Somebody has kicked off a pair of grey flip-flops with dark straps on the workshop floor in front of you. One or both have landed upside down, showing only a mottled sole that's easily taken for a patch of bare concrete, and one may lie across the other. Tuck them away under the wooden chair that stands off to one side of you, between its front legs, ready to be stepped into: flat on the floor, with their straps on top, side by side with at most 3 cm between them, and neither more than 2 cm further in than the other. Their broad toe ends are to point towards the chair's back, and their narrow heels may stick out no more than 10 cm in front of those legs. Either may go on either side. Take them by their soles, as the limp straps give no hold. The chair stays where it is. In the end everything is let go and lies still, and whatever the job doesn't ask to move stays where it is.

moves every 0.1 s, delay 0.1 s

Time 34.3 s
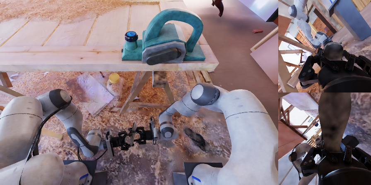C556 R485732300401517498513570430076e587609315 L492724292599492512514571431088e391616308

hold
L496501499
L492501499
L490501499
Re488496501 L488501499
Re485495502 L492500499500500499460e505498503
L496499499500500499460e508498504
L498499499500501500460
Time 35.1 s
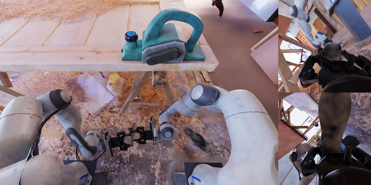C556 R485733300401517499513570430076e586609315 L489724292599492513515571431080e391616308

L501500499501501500460
L501498501501501500460
R500498499 L501498501501501500460
R500497499501499499514 L501497500501501500460
R501497498501499499512 L501497500
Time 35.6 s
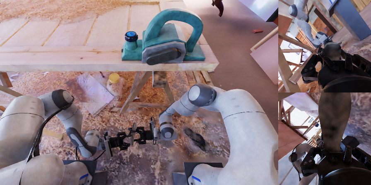C556 R485733301401516499512570430076e583608315 L489725292599492513515571431068e393616309

R503497497500499499512e490492502 L501497499
R505498497500499499506e490491502 L501498499
R517496499 L489499499
R527494500 L477500499e498496501
R538497495498497499500 L463499494497504501490e497489503
